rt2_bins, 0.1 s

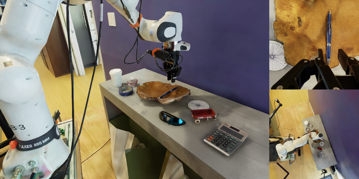R 640 215 116, 0 1 -100, -9 100 1, 34. Camera 193 -520 501, 26 85 -45, 94 -34 -9

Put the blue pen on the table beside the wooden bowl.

0 128 128 128 128 128 128 156
